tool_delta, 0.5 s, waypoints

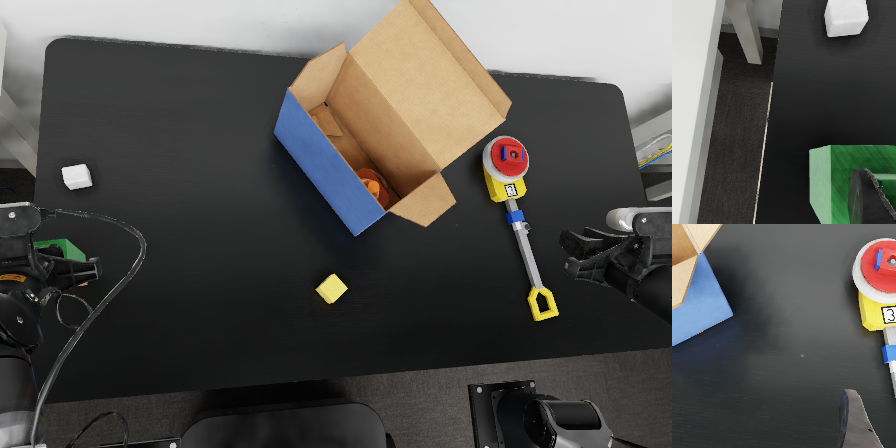R 493 571 153, -11 79 61, 99 2 15, 30. L -200 678 115, -9 87 49, 98 0 18, 18. Camera 850, 24 94 25, 97 -25 0

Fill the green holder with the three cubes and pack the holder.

R500503501499499499499 L476504523498495500482
